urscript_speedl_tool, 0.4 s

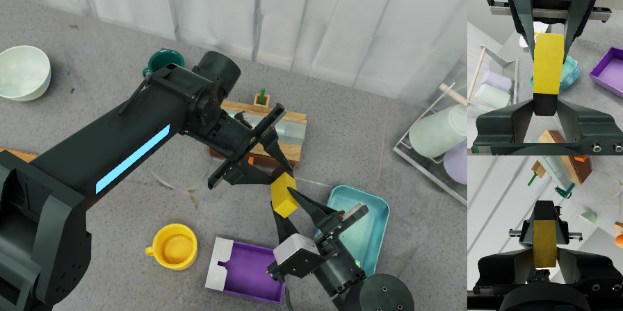R 77 560 165, -54 5 84, -65 61 -46, 32. L 77 600 221, 76 55 -33, -64 58 -50, 32. Camera 780, 0 92 39, 100 0 0

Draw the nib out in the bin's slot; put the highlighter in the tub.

speedl(in_tool([-0.020, 0.002, -0.035, 0.01, 0.07, 0.03]), a=5) # right
rq_move(255) # right
speedl(in_tool([-0.025, -0.007, 0.013, 0.01, 0.07, 0.00]), a=5) # left
rq_move(255) # left
